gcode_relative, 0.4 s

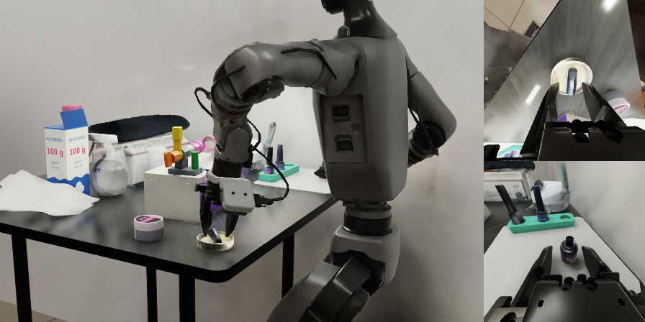R 168 -319 21, 92 -20 -32, -22 -98 0, 47. L 157 220 26, 19 -2 -98, 67 73 11, 33. Camera -322 1008 340, 47 -86 -21, -88 -48 1

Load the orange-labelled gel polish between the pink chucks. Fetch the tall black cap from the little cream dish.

T1 G91 G1 X-0.2 Y-0.2 Z0.0 A-0.2 B-0.1 C0.1 S0.0
T2 G91 G1 X0.3 Y0.2 Z-0.2 A-0.4 B-0.4 C0.2 S0.0
